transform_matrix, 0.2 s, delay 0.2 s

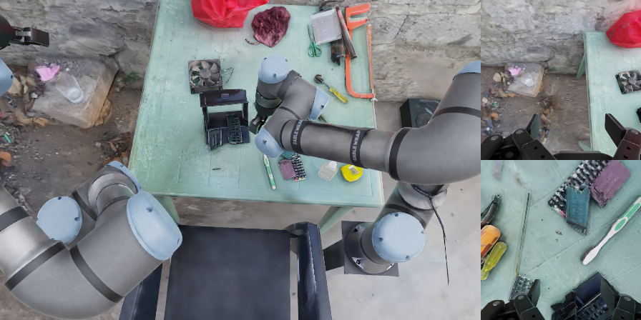R 385 -90 75, 2 2 -100, -84 55 -1, 80. L 375 490 444, 51 1 -86, 2 -100 -1, 87. Camera -161 -26 1108, 37 1 -93, 5 -100 1
right matrix: -0.546 -0.838 0.023 0.385 -0.838 0.546 0.016 -0.090 -0.026 -0.010 -1.000 0.075; gripper: 0.080
left matrix: 0.860 0.016 0.510 0.375 0.011 -1.000 0.014 0.490 0.511 -0.006 -0.860 0.444; gripper: 0.087

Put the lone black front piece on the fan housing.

right matrix: 0.237 -0.972 0.004 0.484 -0.972 -0.237 0.002 -0.092 -0.001 -0.004 -1.000 0.074
